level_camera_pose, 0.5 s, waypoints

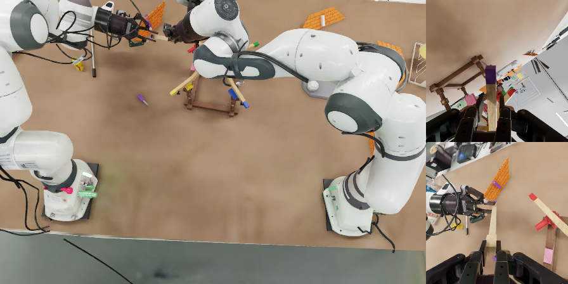R -127 915 732, -49 79 36, 86 51 6, 18. L -222 1047 847, 95 31 -11, 27 -54 80, 28. Camera 1205, 2 94 35, 100 -2 0
R468729433451579536586551506018 L445762462595531489527446580028

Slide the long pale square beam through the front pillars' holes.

R468729433451579536586551506000 L427756464595531489527446580028
